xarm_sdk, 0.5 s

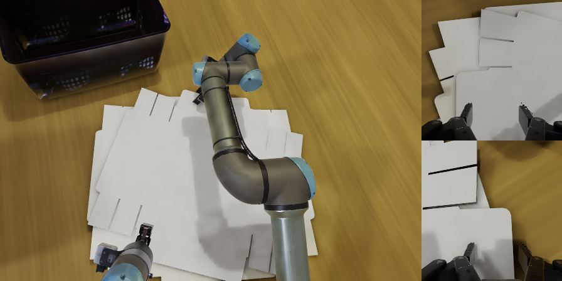R 864 -198 23, -11 47 -88, 92 -28 -26, 60. L 290 7 177, 42 -13 -90, 86 -26 44, 62. Camera 136 -5 1114, 43 -18 -88, -8 -98 16
right.set_servo_cartesian([863.7, -198.2, 23.1, -163.2, -23.7, 66.0])
right.set_gripper_position(585)
left.set_servo_cartesian([290.1, 6.8, 177.4, 153.9, -0.2, 72.9])
left.set_gripper_position(606)

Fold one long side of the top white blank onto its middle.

right.set_servo_cartesian([862.7, -195.5, 20.8, -163.1, -23.6, 65.9])
right.set_gripper_position(584)
left.set_servo_cartesian([290.2, 6.8, 177.5, 154.1, -0.1, 72.9])
left.set_gripper_position(605)
